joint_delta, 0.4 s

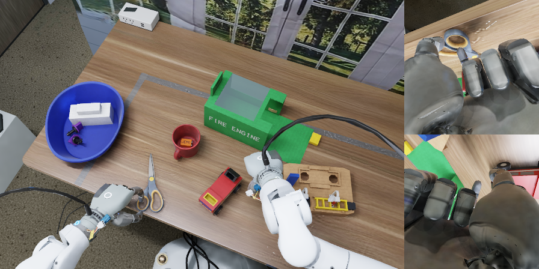R joints 0 -46 -86 -134 -49 -51 54, 467 -4 126, 5 -18 -98, -97 -23 0, 21, tips -55 -146 232, -51 -174 233, -23 -142 136, -2 -144 133, 17 -151 126. L joints 119 38 -17 -130 43 2 -1, 306 281 29, 15 -21 -97, 93 37 7, 25, tips -77 146 218, -77 180 220, -45 148 126, -24 150 123, -4 157 116. Camera 111 14 1034, 43 16 -89, 35 -94 0

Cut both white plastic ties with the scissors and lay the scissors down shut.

R455550482492477459466502t500500500i500500500 L500500500500500500500499t500499500i500500500l500500500
